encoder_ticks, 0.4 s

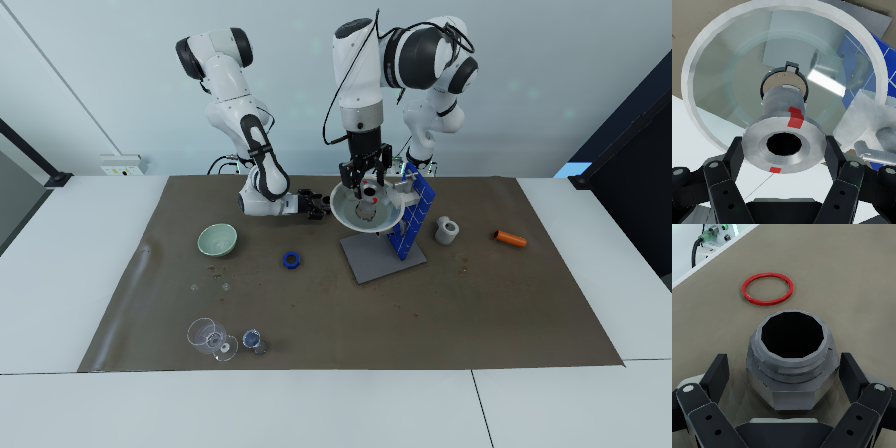R joints 3 13 19 -140 76 116 -148, 324 -47 26, -36 83 -43, 92 39 -2, 87. L joints -25 19 -24 -65 26 87 105, 572 71 374, 26 18 -95, -56 83 0, 72. Camera 1044 -33 878, -59 3 -81, 2 100 2
2080,2190,2265,450,2910,3365,360,87,1762,2259,1774,1308,2338,3040,3238,72

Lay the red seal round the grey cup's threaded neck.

2090,2206,2269,452,2945,3390,335,88,1762,2259,1775,1309,2338,3040,3238,32
